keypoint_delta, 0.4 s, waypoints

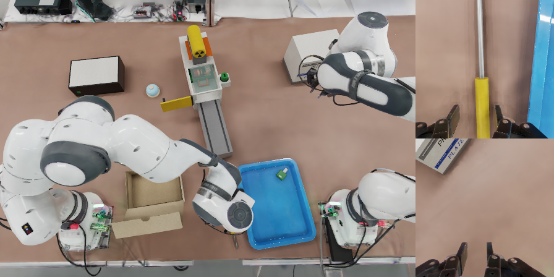R 399 811 487, 0 100 0, 78 0 -63, 27. L 71 1029 42, -2 100 1, 98 1 21, 46. Camera 1053, -1 94 35, 100 1 0

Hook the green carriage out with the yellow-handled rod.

R500500500504499497497500503 L504508498504499497504501495
